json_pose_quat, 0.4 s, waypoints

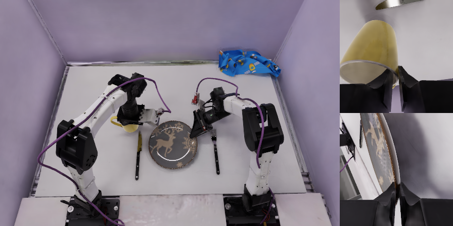R 294 -95 46, -16 81 -57, 35 -50 -79, 6. L 313 184 136, -3 0 -100, -98 17 3, 7. Camera -160 3 980, 52 0 -85, -1 -100 -1
{"right": {"position": [0.294, -0.095, 0.046], "rotation": [0.462, -0.865, -0.195, -0.014], "gripper": 0.006}, "left": {"position": [0.313, 0.184, 0.136], "rotation": [0.013, 0.644, -0.765, -0.010], "gripper": 0.007}}

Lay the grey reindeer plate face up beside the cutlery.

{"right": {"position": [0.259, -0.105, 0.018], "rotation": [0.457, -0.871, -0.162, 0.077], "gripper": 0.000}, "left": {"position": [0.363, 0.178, 0.130], "rotation": [0.010, 0.551, -0.834, -0.011], "gripper": 0.000}}
